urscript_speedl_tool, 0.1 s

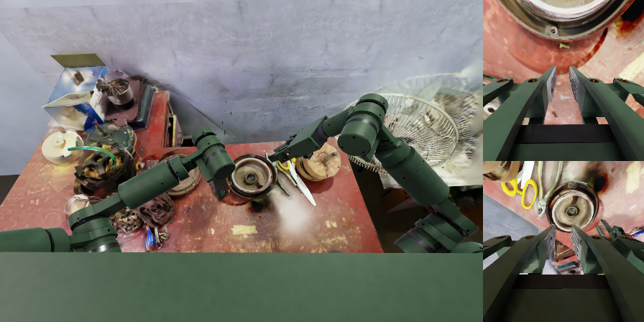R 111 623 413, -41 87 26, -59 -4 -80, 27. L -84 778 343, 1 100 2, 55 1 -83, 22. Base. Head 0 58. Camera 811, 0 85 53, 100 0 0

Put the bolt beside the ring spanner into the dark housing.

speedl(in_tool([0.000, 0.000, 0.000, 0.00, 0.00, 0.00]), a=5) # right
rq_move(169) # right
speedl(in_tool([0.006, -0.014, -0.007, -0.02, 0.01, 1.79]), a=5) # left
rq_move(184) # left
set_base([0.000, 0.000, 0.00])
set_head([0.00, 0.00])
